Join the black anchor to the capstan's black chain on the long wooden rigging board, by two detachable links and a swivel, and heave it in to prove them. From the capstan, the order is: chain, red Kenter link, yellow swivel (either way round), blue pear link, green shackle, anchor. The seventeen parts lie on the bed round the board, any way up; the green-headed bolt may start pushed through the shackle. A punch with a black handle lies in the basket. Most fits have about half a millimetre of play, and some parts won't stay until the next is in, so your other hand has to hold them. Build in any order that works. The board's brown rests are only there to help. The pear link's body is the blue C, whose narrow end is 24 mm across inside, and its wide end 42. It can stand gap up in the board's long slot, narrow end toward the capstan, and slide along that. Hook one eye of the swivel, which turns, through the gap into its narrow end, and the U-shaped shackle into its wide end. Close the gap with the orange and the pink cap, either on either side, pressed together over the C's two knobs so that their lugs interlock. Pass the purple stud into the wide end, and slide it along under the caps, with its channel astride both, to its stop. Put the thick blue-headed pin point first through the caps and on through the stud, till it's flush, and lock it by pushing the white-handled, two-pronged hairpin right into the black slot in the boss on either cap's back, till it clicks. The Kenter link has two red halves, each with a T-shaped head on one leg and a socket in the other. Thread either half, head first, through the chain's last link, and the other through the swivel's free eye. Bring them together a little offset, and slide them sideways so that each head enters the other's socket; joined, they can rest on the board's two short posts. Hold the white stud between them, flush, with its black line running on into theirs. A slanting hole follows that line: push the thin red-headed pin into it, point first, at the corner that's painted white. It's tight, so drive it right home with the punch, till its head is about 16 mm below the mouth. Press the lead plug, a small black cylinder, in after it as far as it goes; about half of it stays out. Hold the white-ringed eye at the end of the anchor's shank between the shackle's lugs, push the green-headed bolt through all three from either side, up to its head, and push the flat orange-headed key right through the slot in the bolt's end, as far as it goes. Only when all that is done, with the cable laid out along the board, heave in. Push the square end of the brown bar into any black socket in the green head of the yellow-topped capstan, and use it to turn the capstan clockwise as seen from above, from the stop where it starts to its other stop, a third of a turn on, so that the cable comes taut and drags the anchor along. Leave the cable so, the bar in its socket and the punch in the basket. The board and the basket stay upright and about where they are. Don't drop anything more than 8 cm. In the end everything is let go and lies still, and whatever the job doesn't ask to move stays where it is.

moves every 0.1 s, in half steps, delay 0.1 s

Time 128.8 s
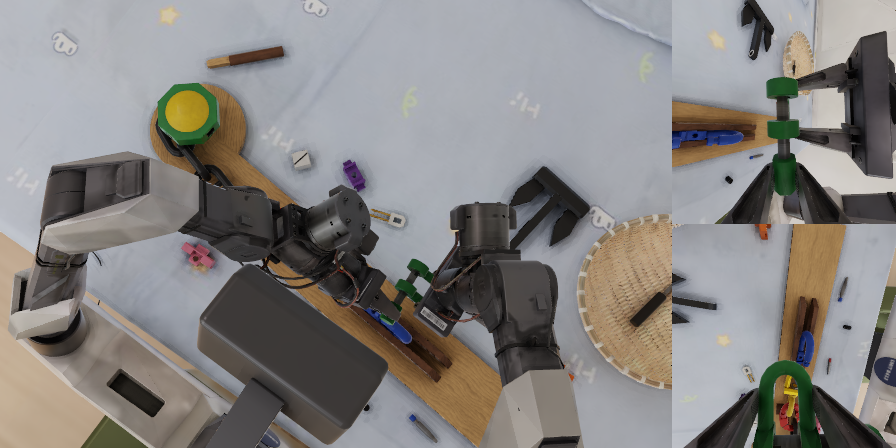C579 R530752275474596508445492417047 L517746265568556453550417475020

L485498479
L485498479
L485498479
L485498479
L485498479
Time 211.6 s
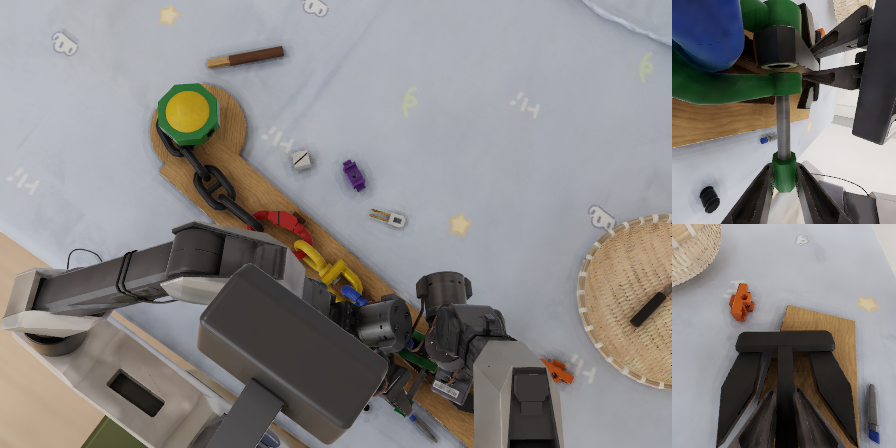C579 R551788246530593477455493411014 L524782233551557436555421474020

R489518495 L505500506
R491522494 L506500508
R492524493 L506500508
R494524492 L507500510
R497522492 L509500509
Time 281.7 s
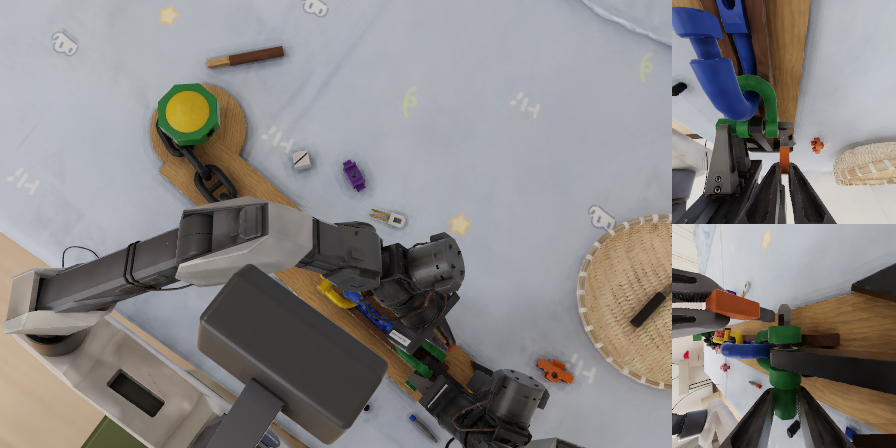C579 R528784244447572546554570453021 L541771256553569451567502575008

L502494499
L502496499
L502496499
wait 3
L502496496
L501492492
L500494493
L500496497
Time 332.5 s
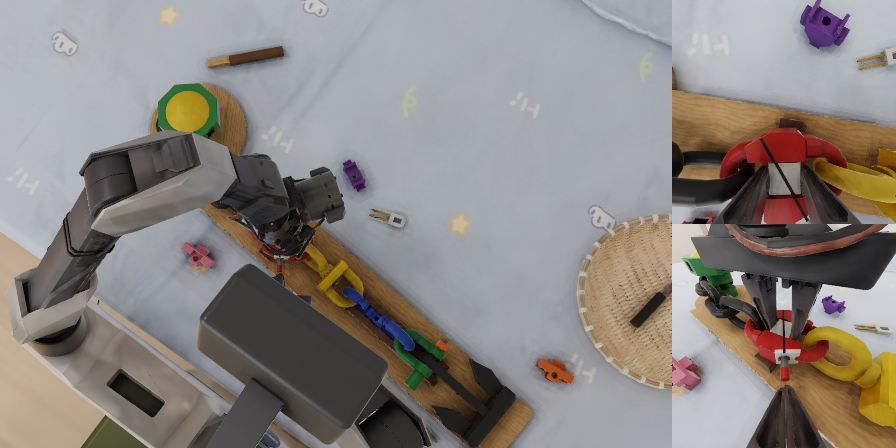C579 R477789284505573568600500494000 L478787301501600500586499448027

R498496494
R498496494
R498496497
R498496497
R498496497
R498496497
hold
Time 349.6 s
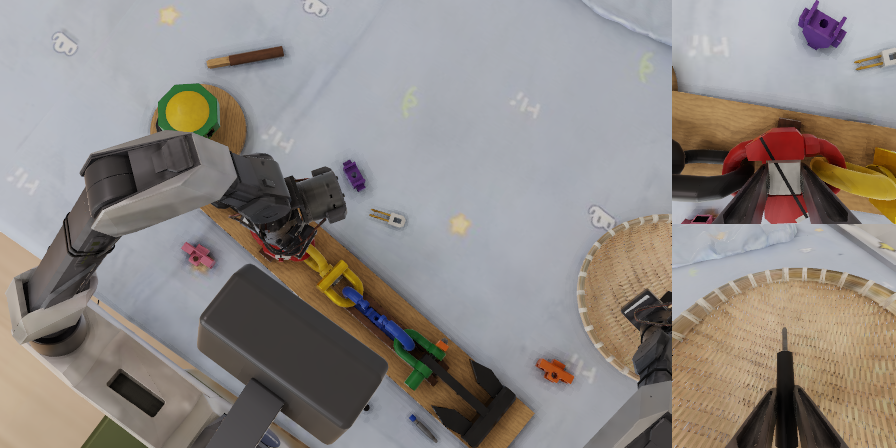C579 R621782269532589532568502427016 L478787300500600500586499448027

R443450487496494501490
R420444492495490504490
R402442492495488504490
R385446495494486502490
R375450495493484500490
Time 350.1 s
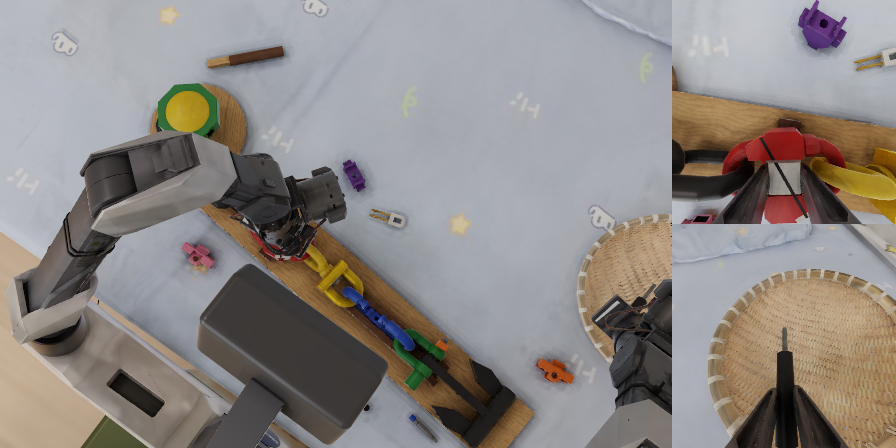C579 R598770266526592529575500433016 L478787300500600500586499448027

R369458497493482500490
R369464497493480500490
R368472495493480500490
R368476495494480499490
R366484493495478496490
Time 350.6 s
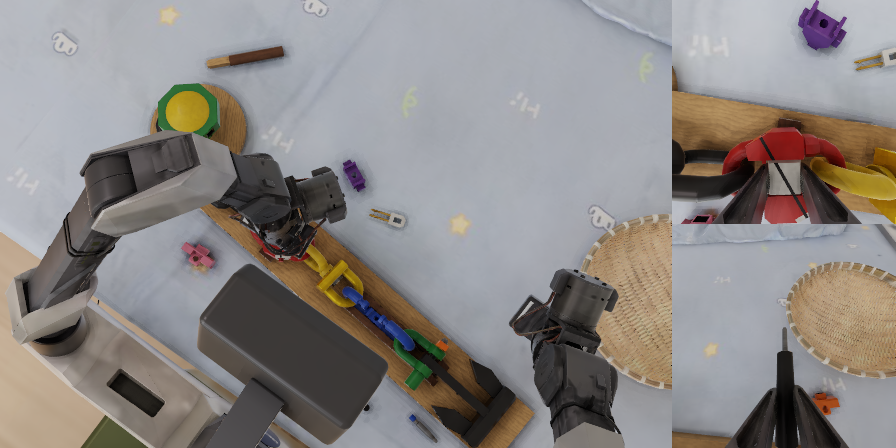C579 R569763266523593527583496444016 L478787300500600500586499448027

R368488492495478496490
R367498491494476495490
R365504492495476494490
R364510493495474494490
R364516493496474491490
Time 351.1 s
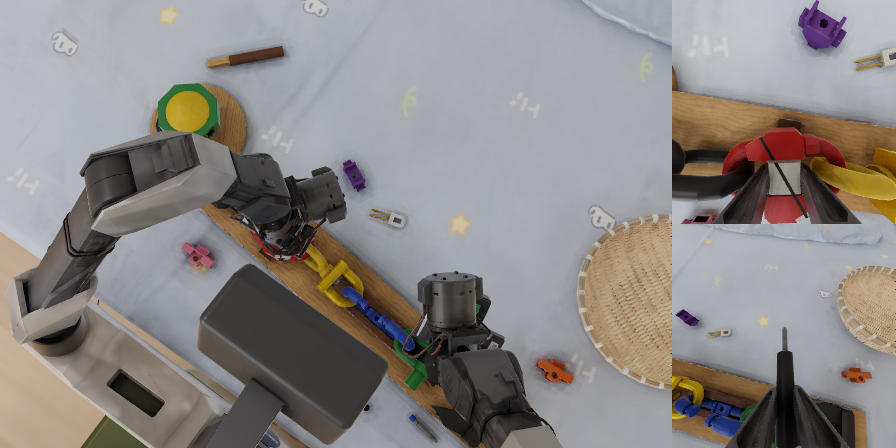C579 R537760265523593530591491459016 L478787300500600500586499448027

R366524493497474490490
R365530495499472491490
R368538495502474489490
R368542495503474488490
R369554494505472486490
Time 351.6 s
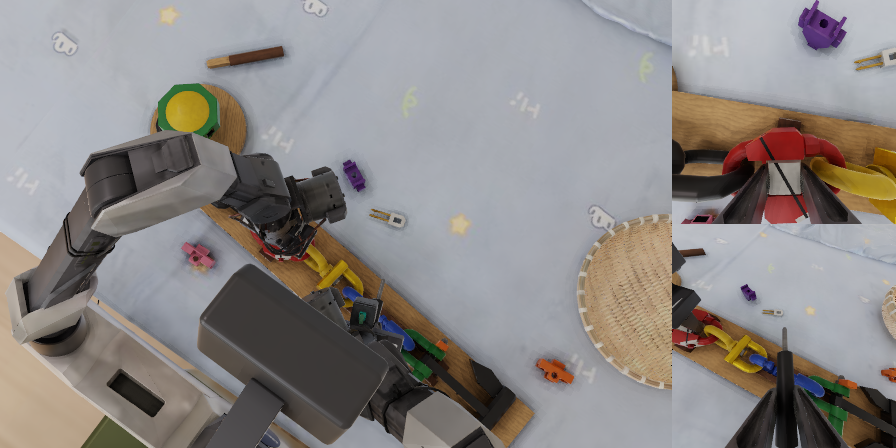C579 R505766264524590536596484477016 L478787300500600500586499448027

R373562496505472486490
R387574498505474486490
R399582504508476487490
R431584511505482489490
R453580517502488493490
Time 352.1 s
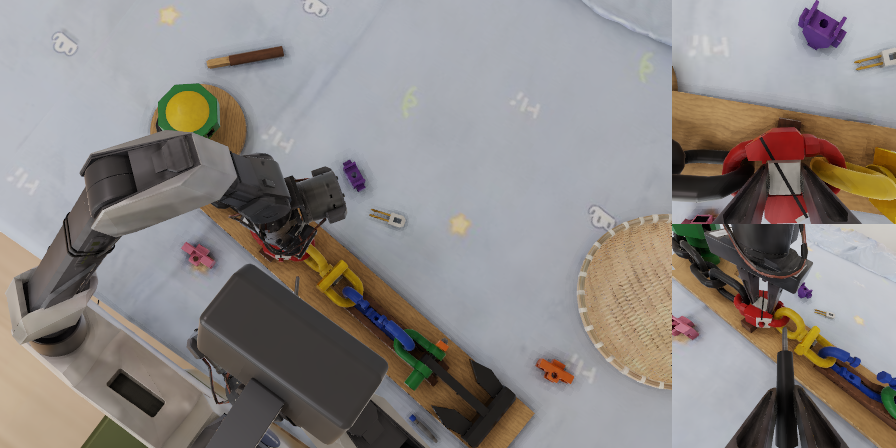C579 R480781266523585548597477495016 L478787300500600500586499448027

R480552527501494494490
R496528532
R501510522
R500506507
R499504498
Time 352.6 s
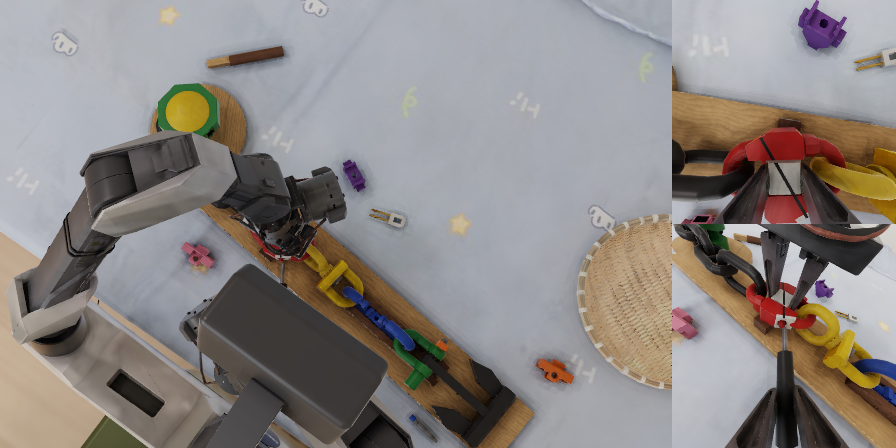C579 R478787272523584549597475497016 L478787300500600500586499448027

R498504497
R498504497
R496504498
hold
hold
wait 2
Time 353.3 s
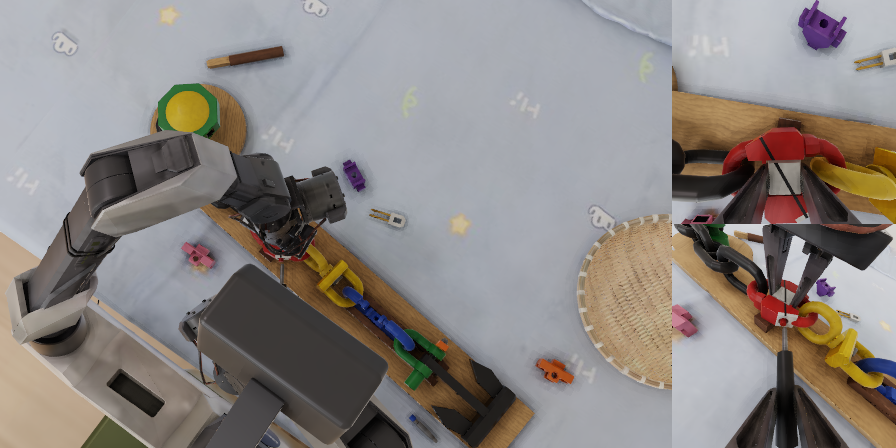C579 R478787272523584549597475497016 L478787300500600500586499448027

R496498498 L497502500
R493496498 L496506498
R494496499 L496504498
L496502498
L496502498
L496502498
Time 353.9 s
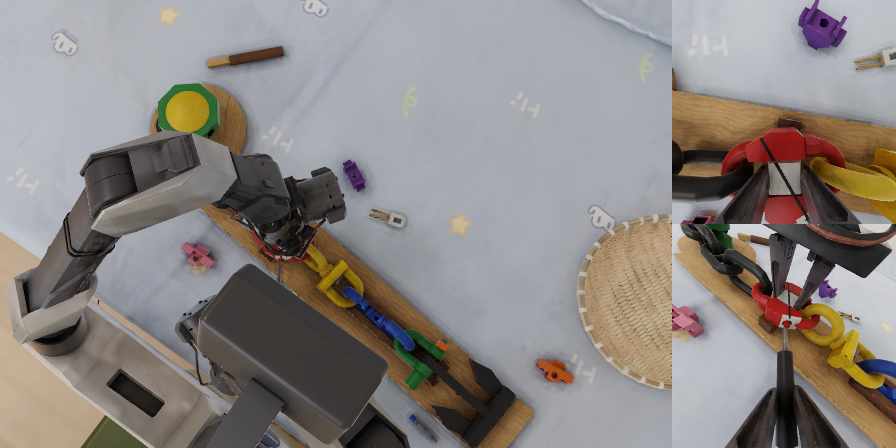C579 R477787272523584549597475498016 L478787300501600500586499448027

L496502498
L496502498
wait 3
R504502499
R508504501
R507502500
R507502500
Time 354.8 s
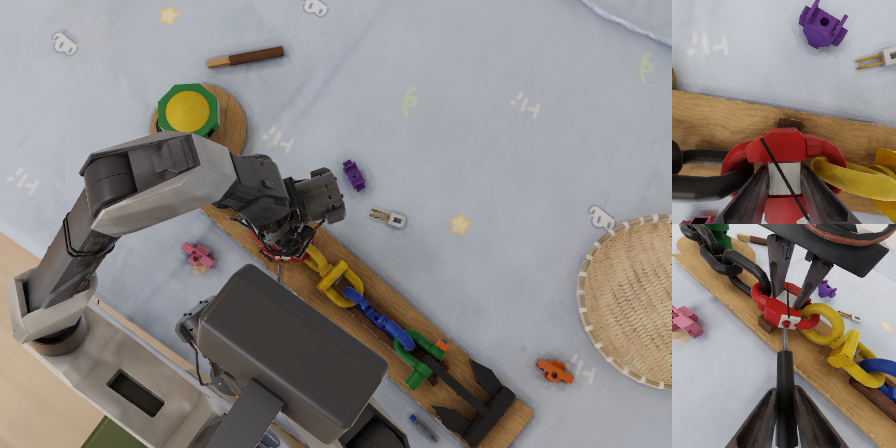C579 R477787272523584549597475497016 L478787300501600500586499448027

R507502500
R507502500
R507502500
R506500501
hold
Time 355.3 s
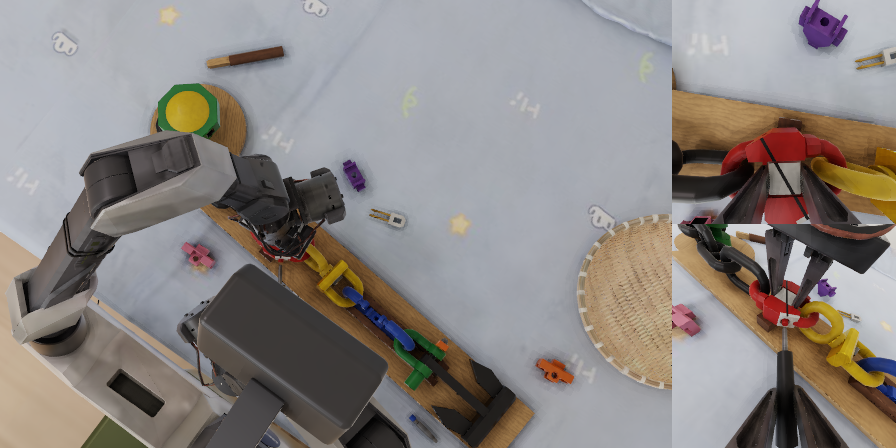C579 R477787272523584549597475497016 L478787300501600500586499448027

hold
hold
hold
R499500498
R497500500
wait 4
R498500504 L500500497498502501490
R497500510 L499500496
R498498511 L500500497
R501500512 L500500497
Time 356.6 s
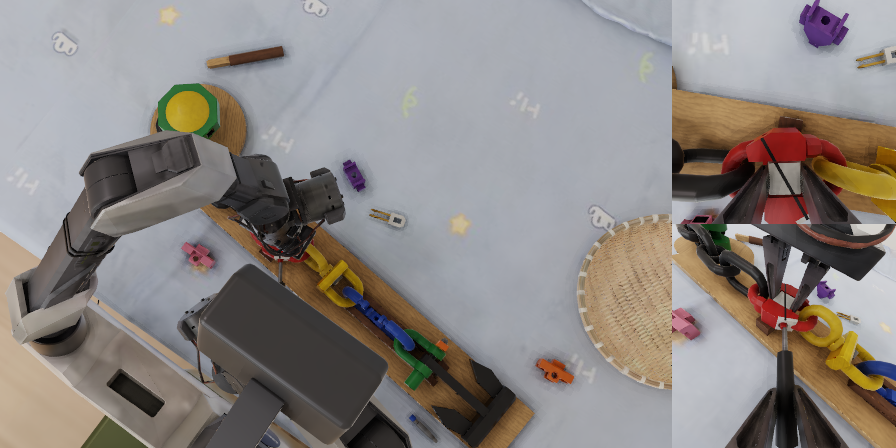C579 R477787273523584549597474498016 L478787300500600500586499448027

R502500513501502502490 L500500497
R503500518 L501500494497502500490
R504498519 L500500493
R503498520 L500500493
R504496522504504502490 L500502490
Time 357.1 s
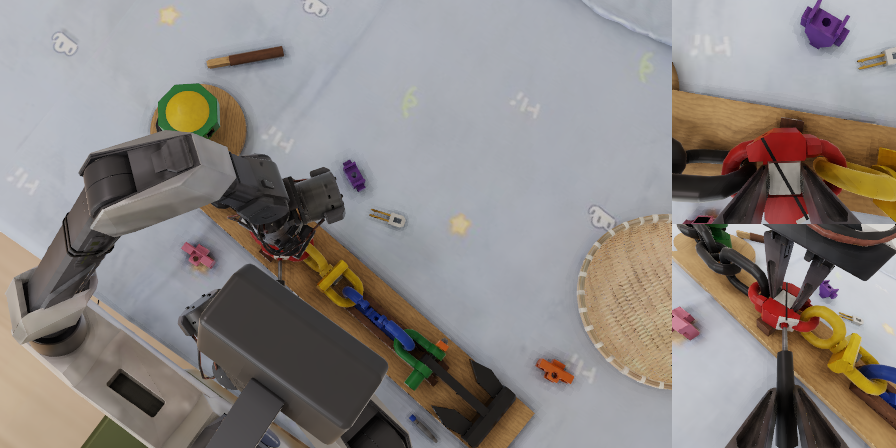C579 R477787274523584548597475498016 L478787301500600500586500448027

R503496520504504502490 L500502490496502501490
R503496520 L500500490
R504496522 L499500488
R504496522 L499502488
R504496522504504502490 L500502490
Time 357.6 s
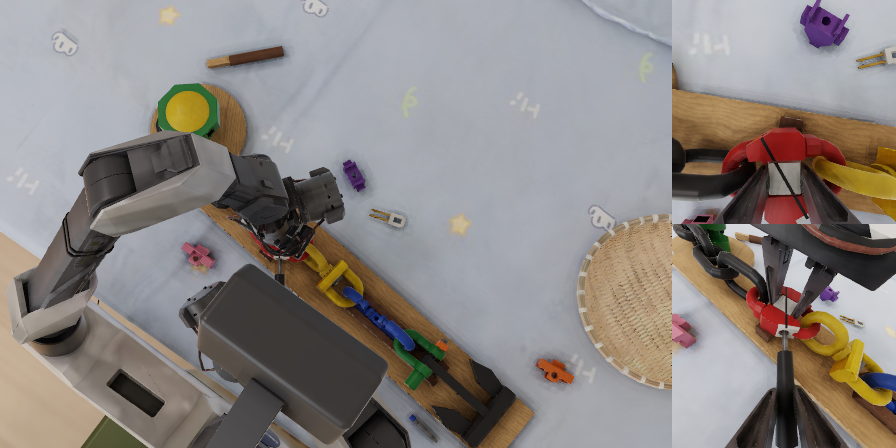C579 R477787277523584549597475498016 L478787300501600500586499448027

R504496519506504501490 L499502491497502502490
R504496519 L497502490
R504492522506504501490 L497502490494502502490
R505488524507506502490 L496502488494502502490
R504488526508508504490 L497504485494502502490
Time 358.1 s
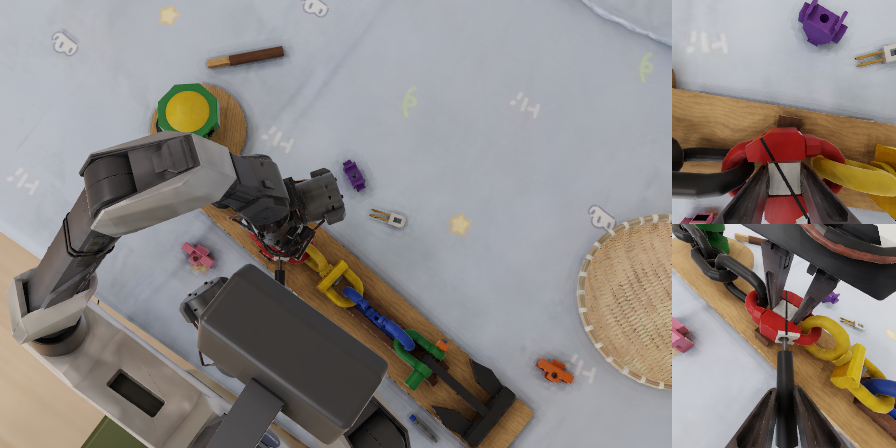C579 R477787277523584548597475498016 L478787300500600499585499448027

R506486528511508505490 L494504482494502502490
R505484531511508505490 L495504479492504503490
R506482532512510506490 L493504478492504503490
R506482532512510506490 L493504478492504503490
R506482532511510505490 L493504478492504503490
R504486526510508503490 L495502484494502502490
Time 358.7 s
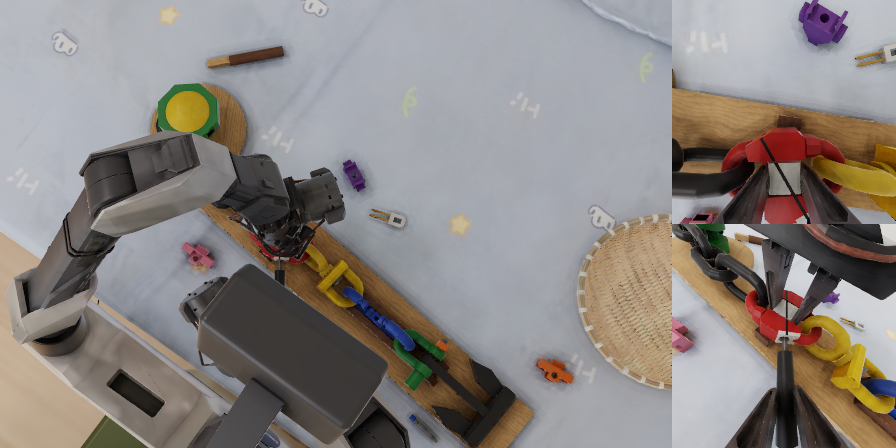C579 R477787277523584548597474498016 L478787300500600499585499448027

R504490522508506504490 L499502488
R503494518507504502490 L501500494497502500490
R503494515505504504490 L501500494
R503498510504504502490 L504500499499500498490
R502500506501502502490 L506498505502498499490
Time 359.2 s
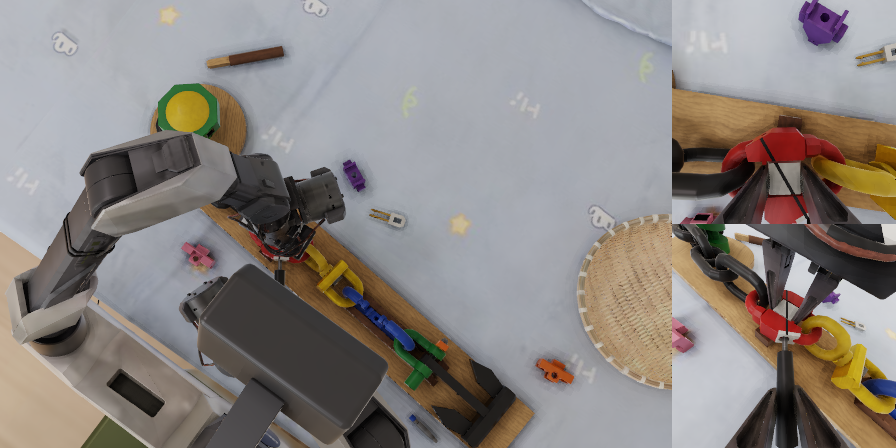C579 R477787278523584549597475498016 L478787300500600499585499448027

R502502503 L506498508
R504502505 L505498506
R504500505 L504498505
R504500505 L504500505
R502500506 L504500505
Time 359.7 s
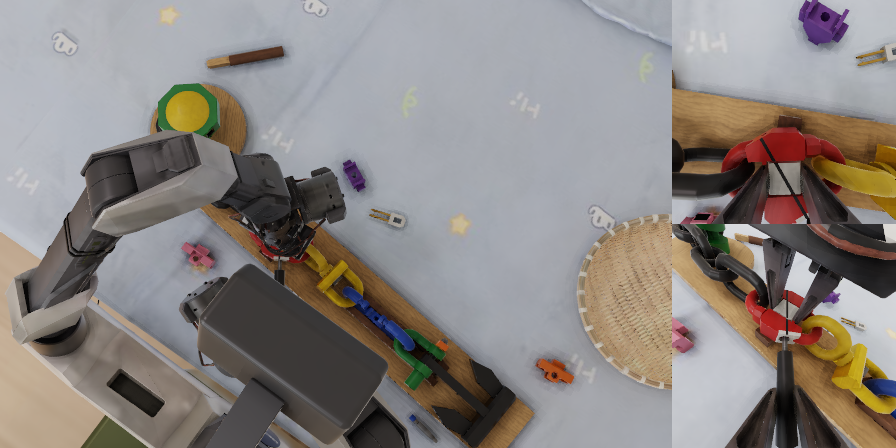C579 R477787278523584549597475498016 L478787300500600498585499448027

R502500506 L504498505
R504500505 L504498505
R502500503 L504500505
L502500503
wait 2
R501498484
R499496468
R505480446
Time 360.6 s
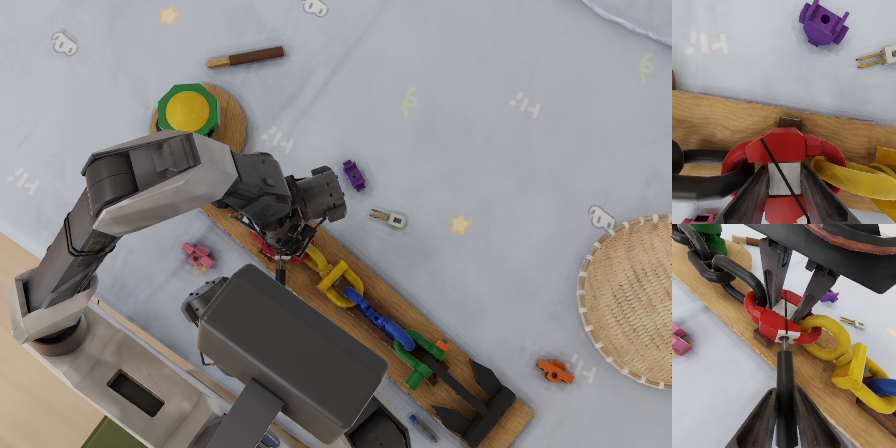C579 R478787277523584549597476495016 L478787300500600498585499448027

R509464434497500500490
R539436452495508504490
R565416470492512506490
R595414488491520509490
R612422495493524510490
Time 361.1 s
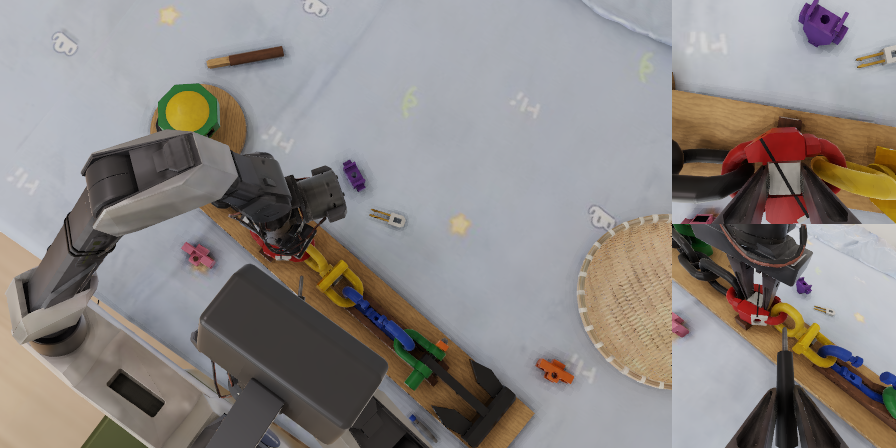C579 R489775266525587542597478488016 L478787300500600498585499448027

R624436496494524512490
R626442497494524512490
R631450496495524511490
R630458499498524511490
R631468496500522510490
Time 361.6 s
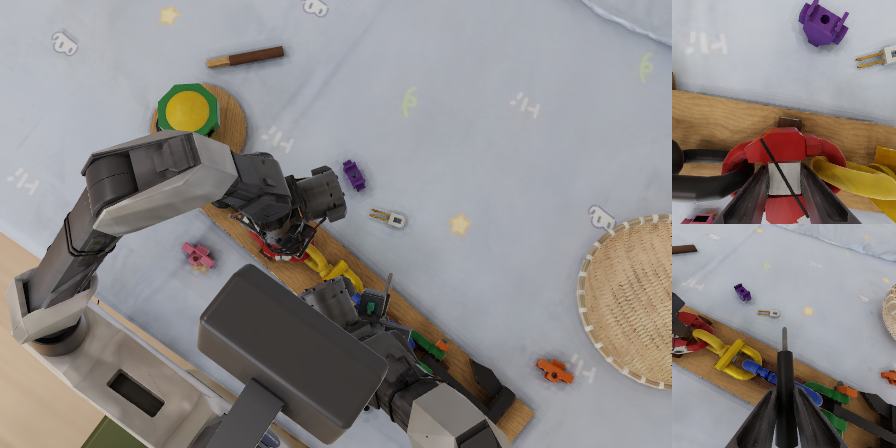C579 R521764266524592531594486469016 L478787300500600498585499448027

R632474498501522509490
R632480498503524508490
R633484499505524506490
R630492499505522506490
R629498497505522504490
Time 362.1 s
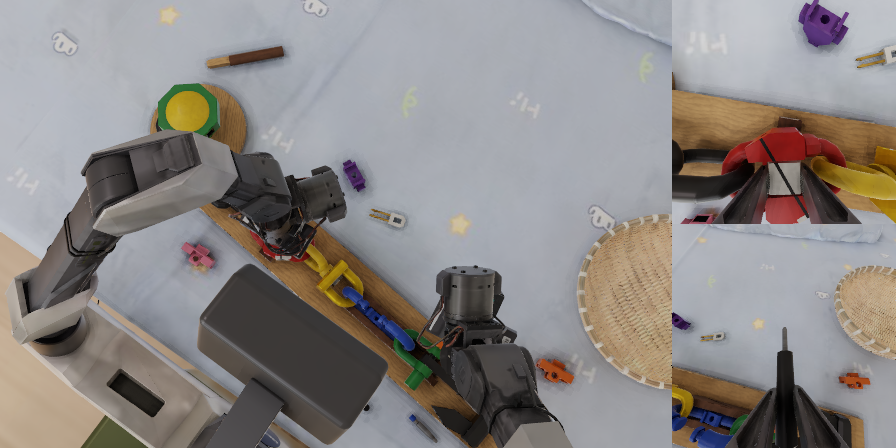C579 R554761266522593528587494451016 L478787300500600498585499448027

R630504499507520502490
R629510500507520502490
R630520499506520501490
R626530500504518502490
R625538498506518501490
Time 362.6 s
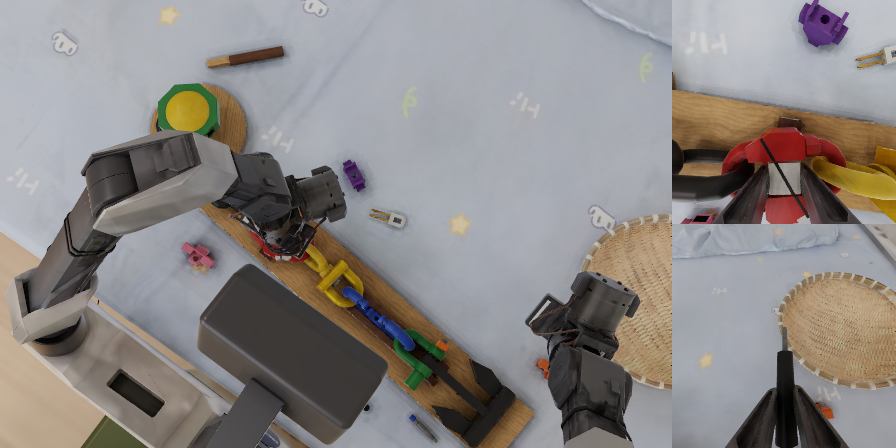C579 R588763266526592531578499437016 L478787300500600498585499448027

R624542501506516498490
R616554502504514499490
R611562506504514499490
R587570511503512500490
R567574513501508502490
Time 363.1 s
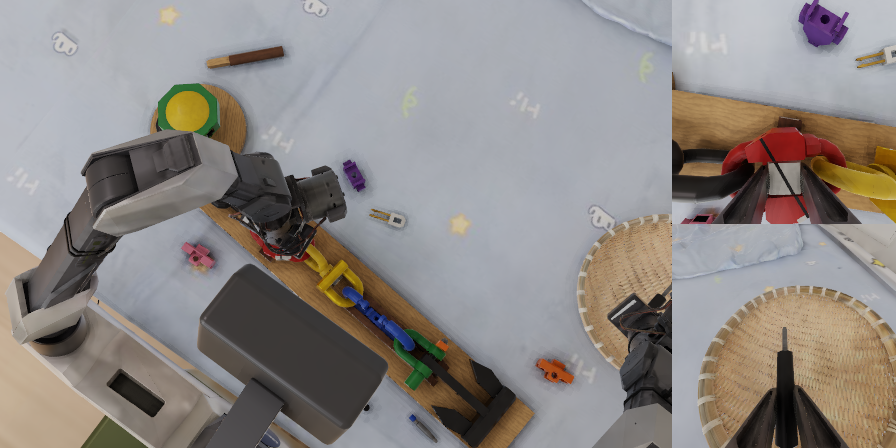C579 R617773268534588533568502427016 L478787300500600498585499448027

R536570516
R521564512498502501490
R503560508
R494558502
R488556497496500505490
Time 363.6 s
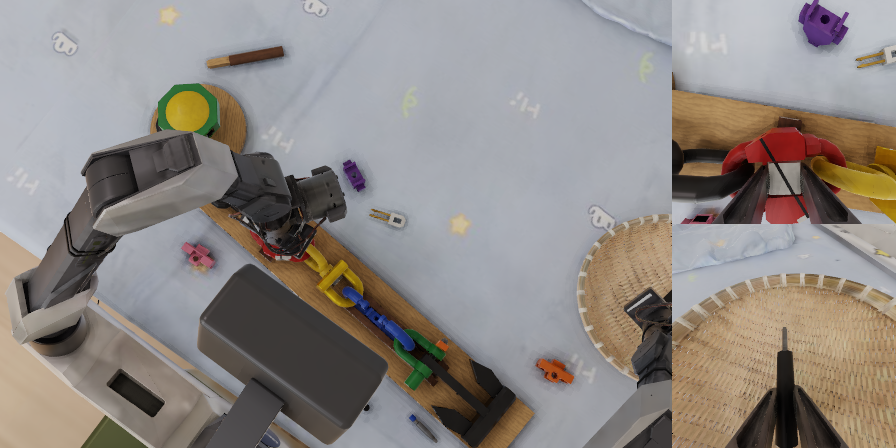C579 R624786271535587535567502426016 L478787300500600498585499448027

R486554498496500505490
R487536499
R487520499
R488508501
R490504503
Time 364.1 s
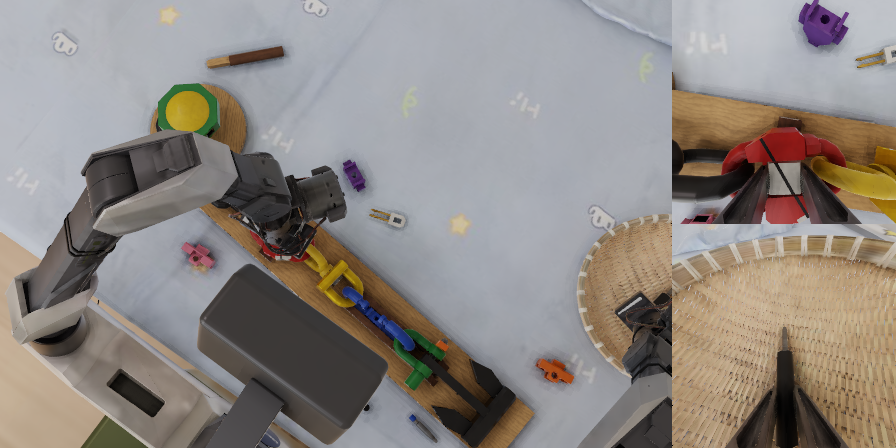C579 R624792270534588533567503425016 L478787300500600498585499448027

R490504503
R490504503
R491504501
R493504500
R497502500
hold
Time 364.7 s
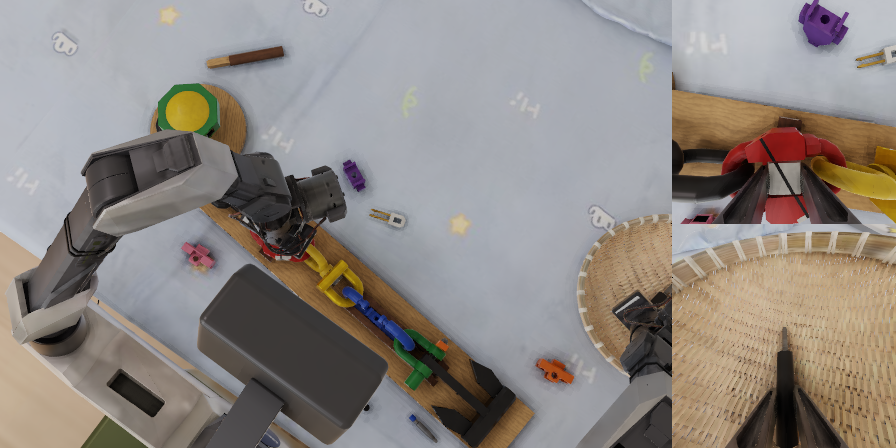C579 R623793270533588533567503426016 L478787300500600498585499448027

hold
hold
R500500500500500500514
R500500500500500500514
R500500500500500500511
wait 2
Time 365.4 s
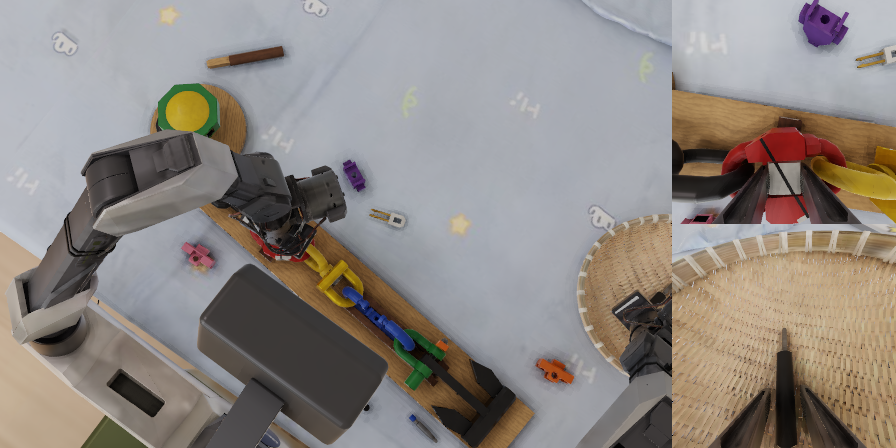C579 R623793270533588533567503426029 L478787300500600498585499448027

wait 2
R495488496
R491474491
R488460487
R485450486
R488454487
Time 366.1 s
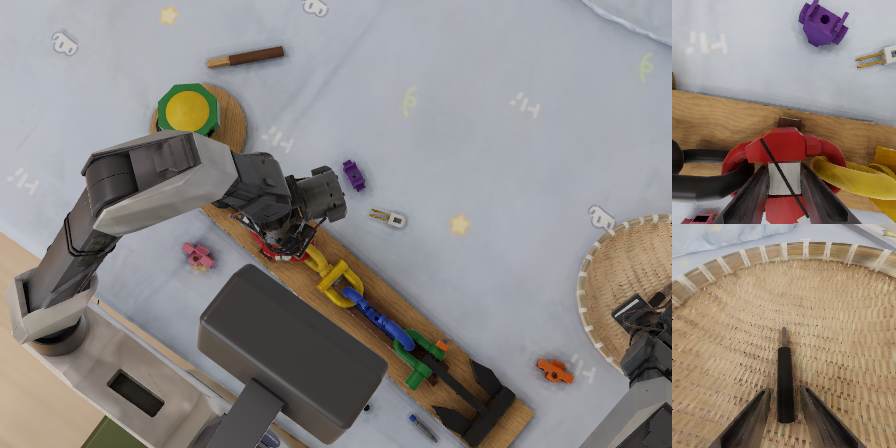C579 R620788268533589533567503426029 L478787300500600498585499448027

R492460489
R497478492
R499490496
R499498496
R499500496
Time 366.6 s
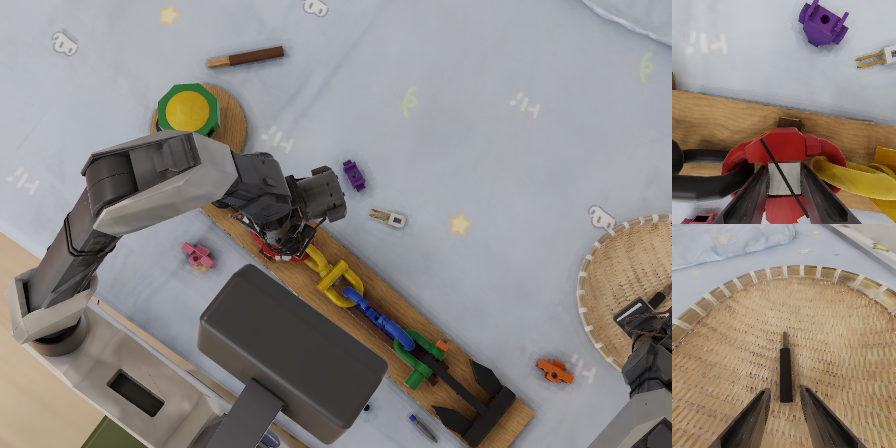C579 R619783267533588534567503426029 L478787300500600498585499448027

hold
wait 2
R490486493498498501500
R479474488498496504500
R461454484496494508500
R449442481496492508500
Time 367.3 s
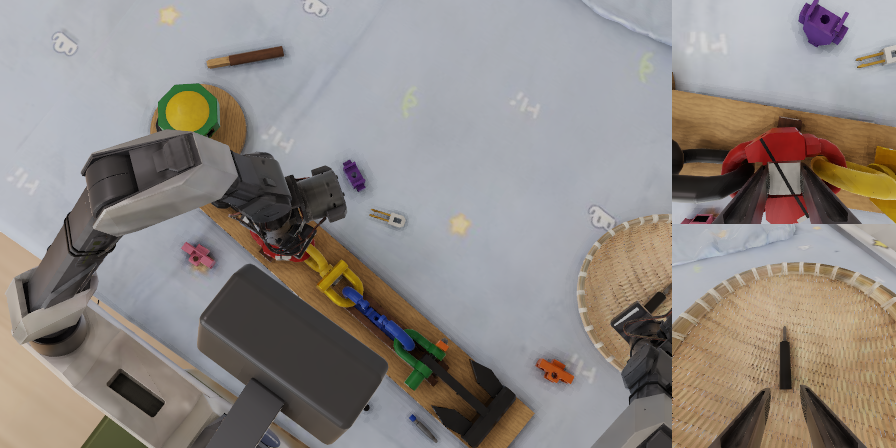C579 R615779263530590531568503426029 L478787300500600498585499448027

R425434478494488512500
R405432475490484517500
R390434479487482519500
R384438481486480518500
R380444478486478518500
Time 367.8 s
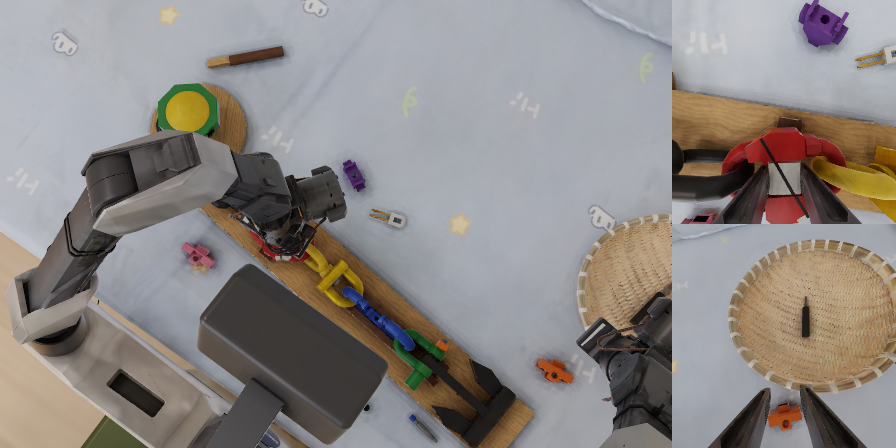C579 R590766256510597521576506435029 L478787300500600498585499448027

R381450476483478517500
R377458474480476517500
R375466475479474515500
R374476473476472515500
R373484472473470514500
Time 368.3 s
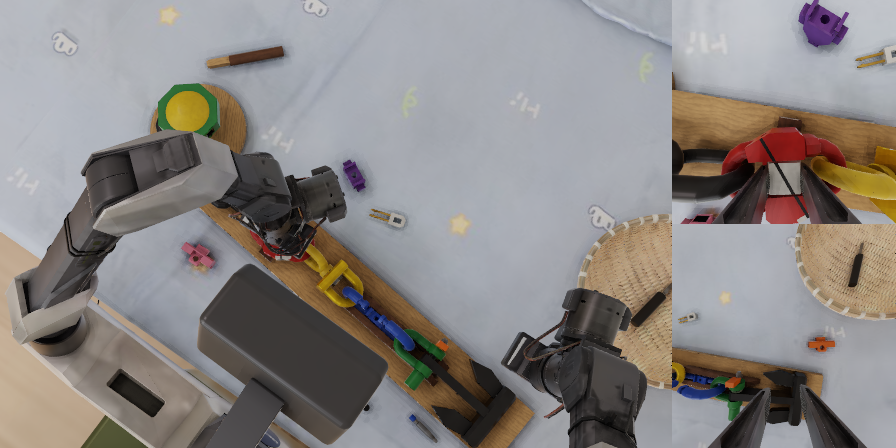C579 R559758248492600501587507451029 L478787300500600498585499448027

R373496472471466511500
R372506470470464510500
R372522470466460508505
R374534470464456504505
R387556478464456502500
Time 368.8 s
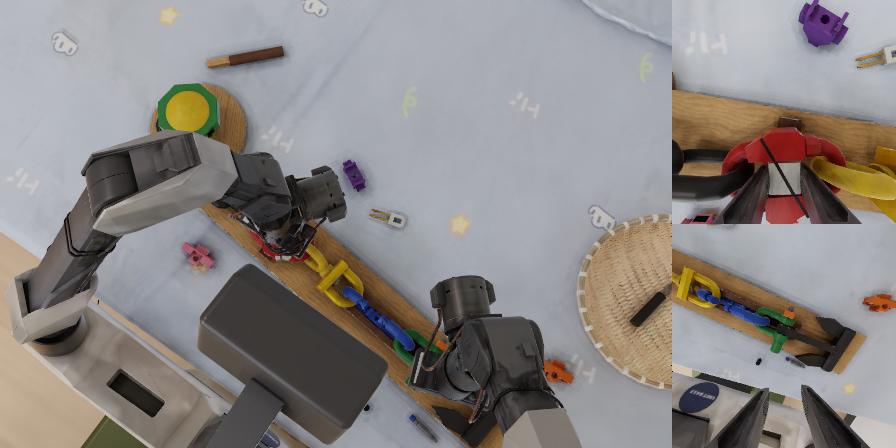C579 R527758239488595471597505477033 L478787300500600498585499448027

R397570484466456498500
R425580495472466496500
R448582506479474495500
R475570513486484495500
R484558512492488496500
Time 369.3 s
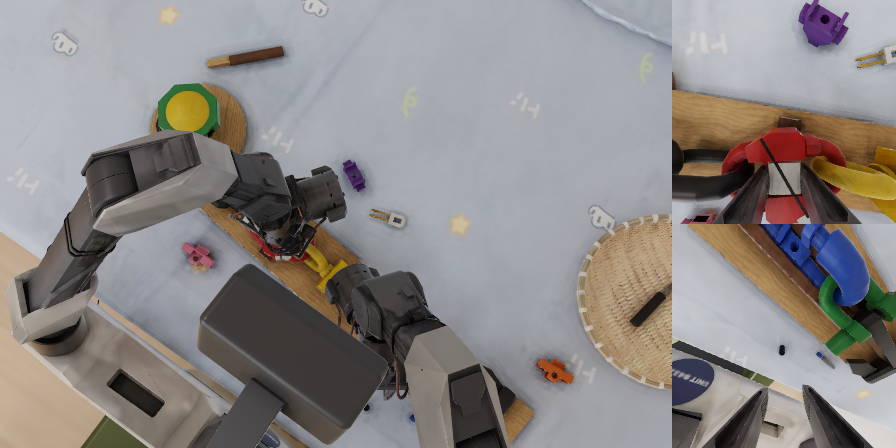C579 R511775238500587451600501502033 L478787300500600498585499448027

R490534507496494498500
R495514504
R498504504
R498502504
R498500504
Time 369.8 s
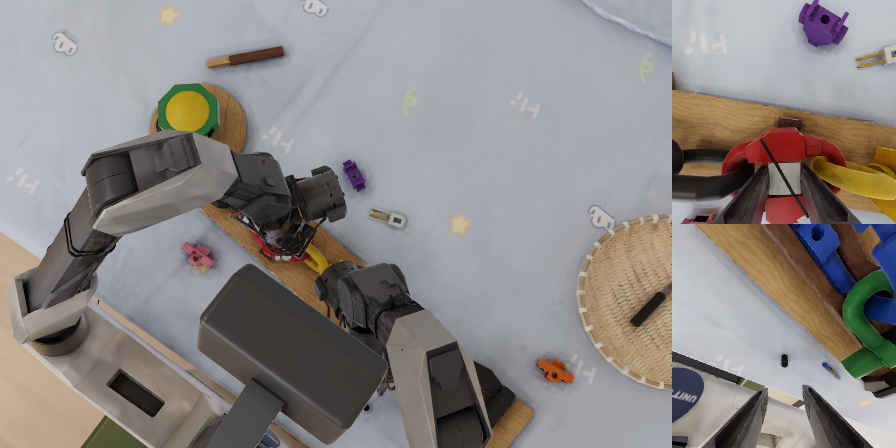C579 R510778239503586449600500505033 L478787300500600498586499448027

hold
hold
hold
hold
R500514493500502500500
R501526487
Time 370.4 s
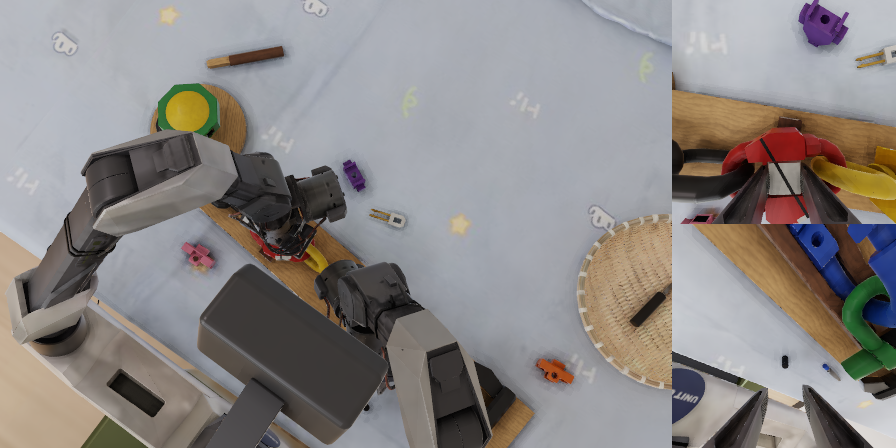C579 R510779240502587451600501504033 L478787300500600498586499448027

R503534478496504498500
R506536478496506498500
R505524484
R504520485
R502522486
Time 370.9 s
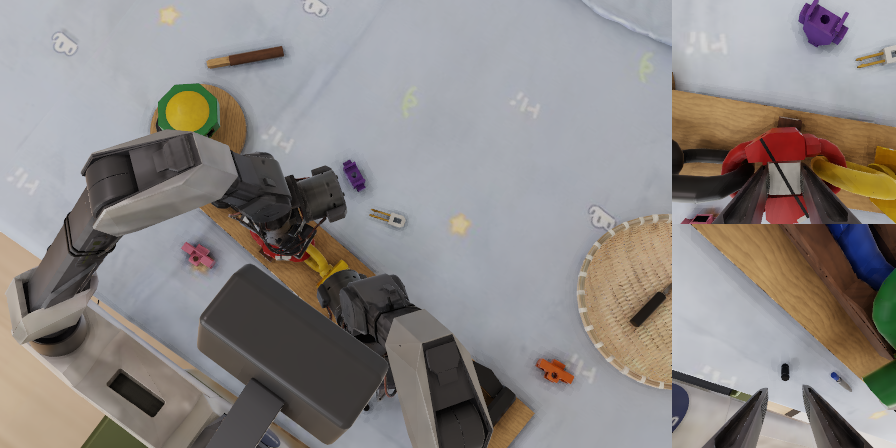C579 R510787236501587451600500502033 L478787300500600498586499448027

R503524483497504500500
R505518486
R503514488
R502514489
R502514486
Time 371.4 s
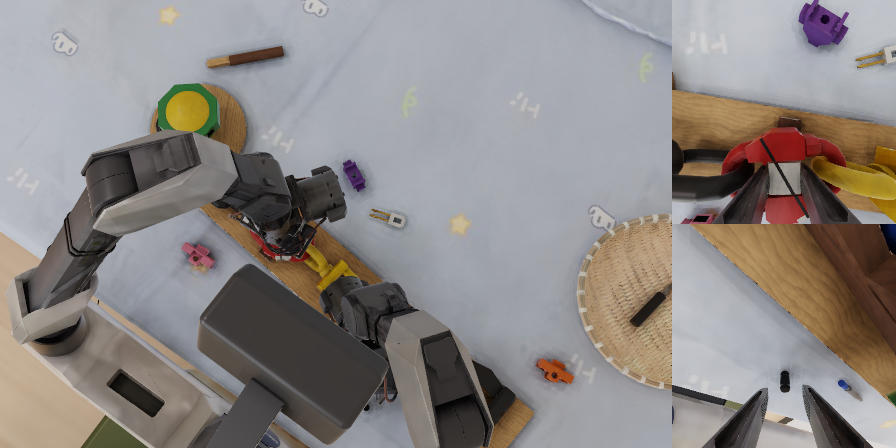C579 R510790235501587451600500501033 L478787300500600498586499448027

R502514486
R503512488
R501506492
R502502493
R502502496
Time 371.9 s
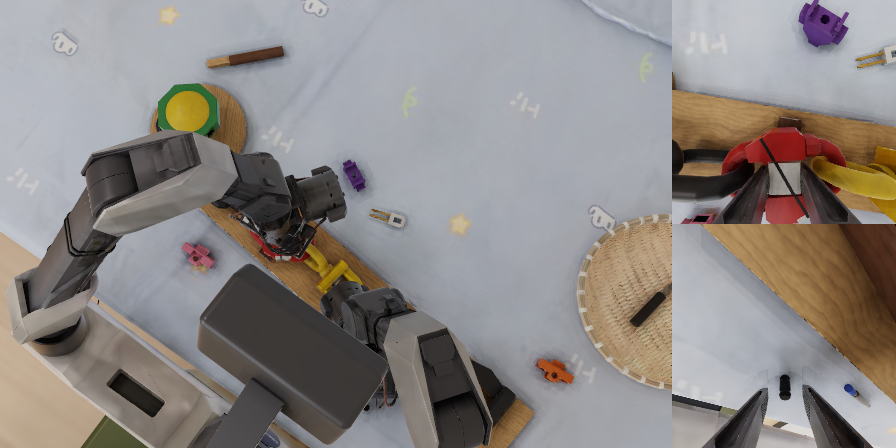C579 R511792233501587450600500501033 L478787300500600498586499448027

R502502496
R502502496
hold
hold
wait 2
R500500500500500500467
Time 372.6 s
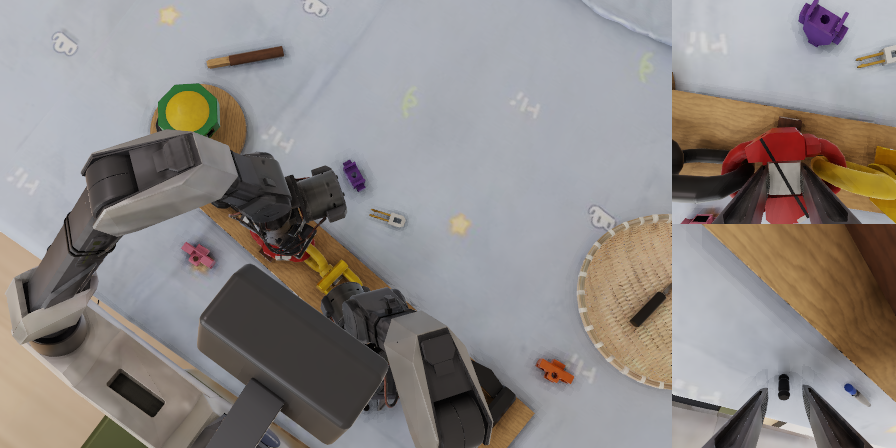C579 R511792233501586450600500501033 L478787300500600498586499448027

R500500500500500500467
R500500500500500500482
R500500500500500500490
R500500500500500500490
R500500500500500500490
R498486501
R497474502
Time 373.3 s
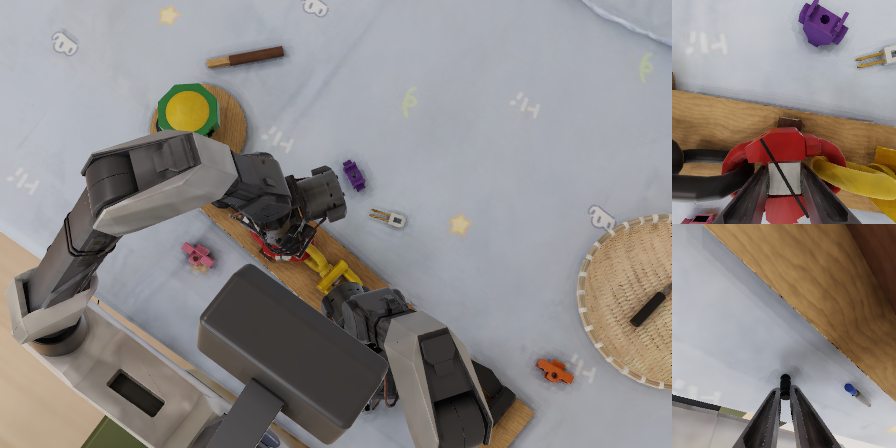C579 R511792233501586449600499501011 L478787300500600498586499448027

R497462502
R496454508
R496456508
R494462509
R495476506
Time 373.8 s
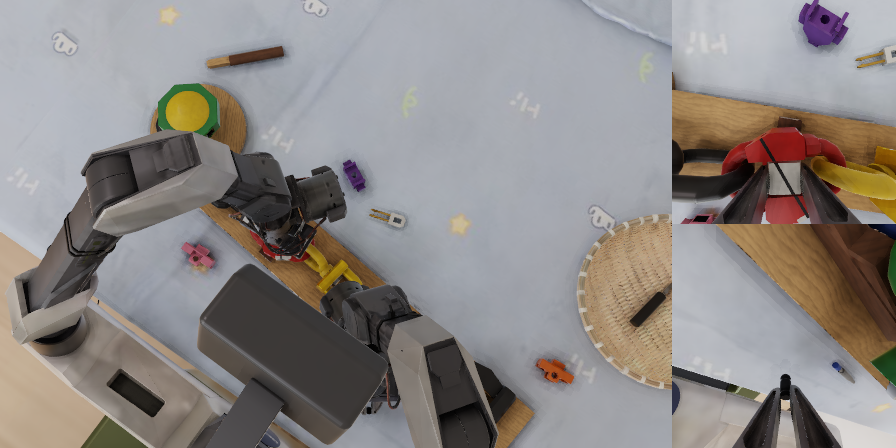C579 R511784232501586448600499501011 L478787300500600498586499448027

R496488505
R495494504
R497496502
R497496502
R497494502
R497496502
R498498504
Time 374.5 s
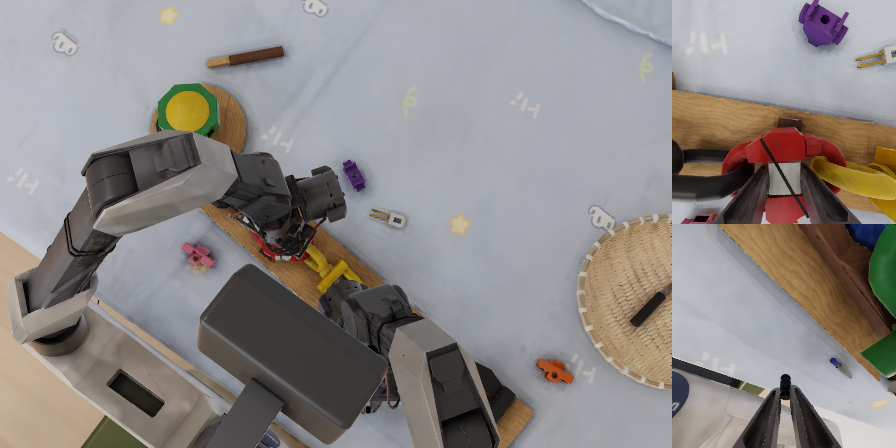C579 R511783233501586449600500501011 L478787300500600498586499448027

hold
hold
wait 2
R496502505508496501490
R491504511517492503490
R485502521528486504490
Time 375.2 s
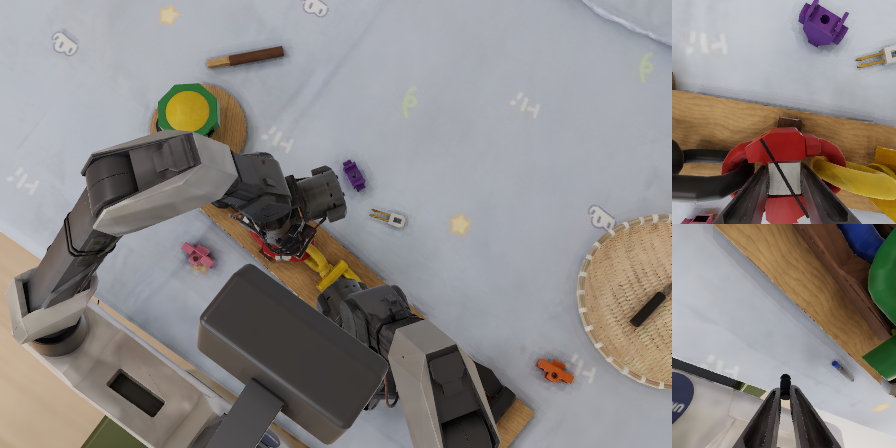C579 R509783234500589454600501502011 L478787300500600498586499448027

R482500526535484504490
R476500535545482504490
R472500540552480504490
R466500545560480504490
R462498550563480501490
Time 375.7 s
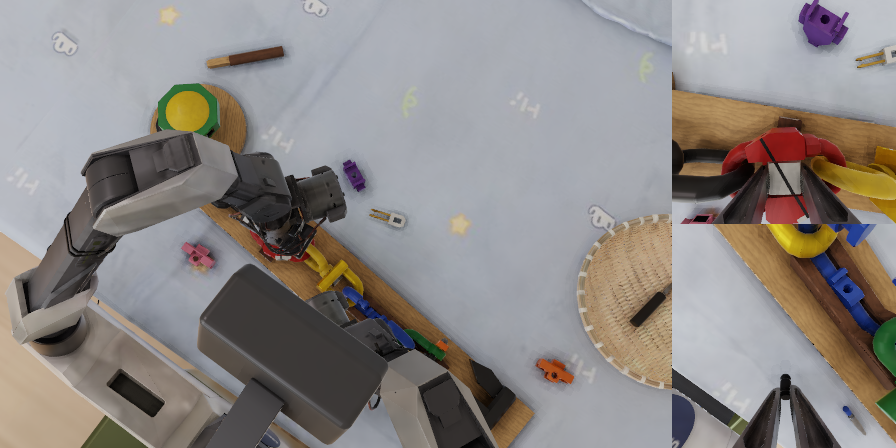C579 R502785246502600496598499519011 L478787300500600498586499448027

R461500551564482500490
R461504551565484497490
R459506549565490494490
R458510551565494494490
R454518549562498494490
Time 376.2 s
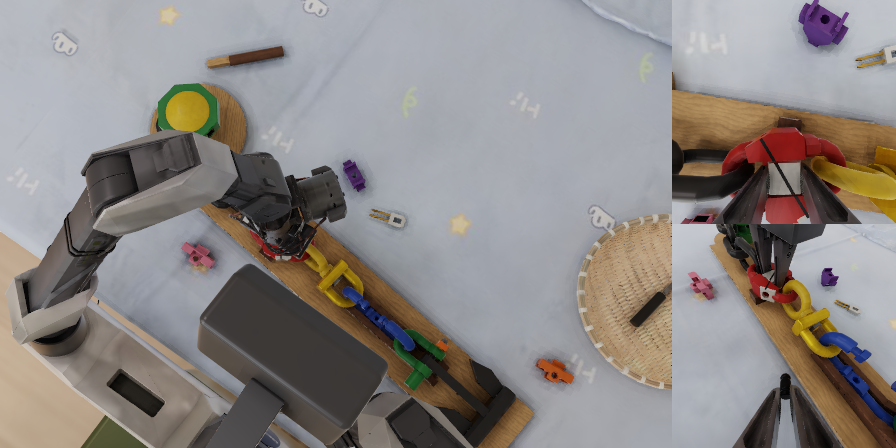C579 R490782263500582557596483523010 L478787300500600498586499448027

R454524549560504494490
R453528544552510494490
R455534543548516495490
R458536541538514497490
R461536541520516500490
